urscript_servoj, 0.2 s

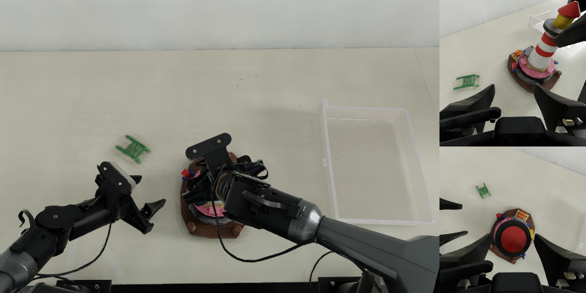R joints 62 89 -67 -24 50 49, 240 -7 184, 46 19 -87, 41 -91 2, 83. L joints -13 64 -19 -75 26 93, 223 147 131, 50 -55 -67, -70 -71 6, 74. Camera 9 -10 834, 42 -1 -91, -1 -100 0
servoj([1.0906, 1.5557, -1.1665, -0.4219, 0.8653, 0.8583]) # right
rq_move(40) # right
servoj([-0.2267, 1.1105, -0.3323, -1.3114, 0.4474, 1.6220]) # left
rq_move(63) # left

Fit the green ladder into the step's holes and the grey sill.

servoj([1.0992, 1.4717, -1.2031, -0.3828, 0.9648, 0.8050]) # right
rq_move(38) # right
servoj([-0.2761, 1.2186, -0.4223, -1.3320, 0.2619, 1.4638]) # left
rq_move(55) # left
